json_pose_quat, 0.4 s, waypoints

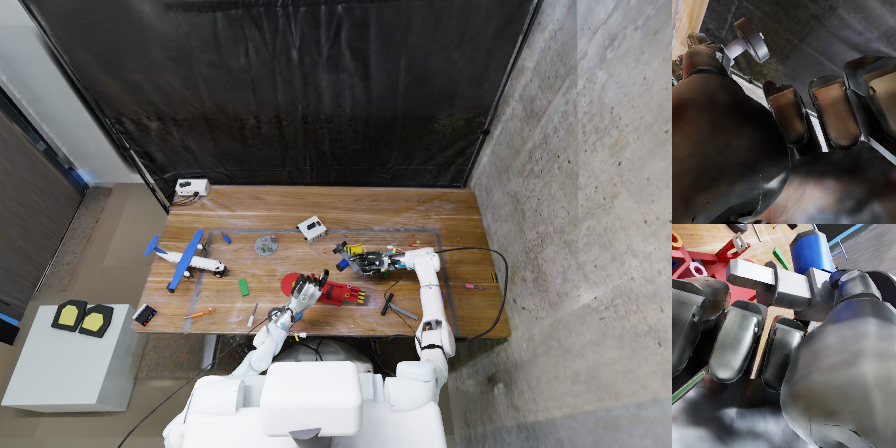R 532 -113 160, -24 94 23, -25 -29 93, 27, tips -27 -143 238, -27 -181 240, -7 -144 142, 13 -146 138, 32 -150 128. L 448 -6 189, 85 -31 -42, 33 -30 89, 45, tips -36 142 233, -37 198 234, -12 152 144, 5 158 133, 24 162 123. Camera -106 -29 1373, 55 -2 -83, -2 -100 2
{"right": {"position": [0.532, -0.113, 0.160], "rotation": [0.026, -0.171, 0.597, 0.784], "gripper": 0.027, "thumb": [-0.027, -0.143, 0.238], "index": [-0.027, -0.181, 0.240], "middle": [-0.007, -0.144, 0.142], "ring": [0.013, -0.146, 0.138], "little": [0.032, -0.150, 0.128]}, "left": {"position": [0.448, -0.006, 0.189], "rotation": [0.411, 0.729, 0.423, 0.346], "gripper": 0.045, "thumb": [-0.036, 0.142, 0.233], "index": [-0.037, 0.198, 0.234], "middle": [-0.012, 0.152, 0.144], "ring": [0.005, 0.158, 0.133], "little": [0.024, 0.162, 0.123]}}

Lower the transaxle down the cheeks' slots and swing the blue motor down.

{"right": {"position": [0.528, -0.119, 0.168], "rotation": [-0.023, -0.094, 0.588, 0.803], "gripper": 0.000}, "left": {"position": [0.433, -0.061, 0.178], "rotation": [0.443, 0.714, 0.364, 0.401], "gripper": 0.044}}
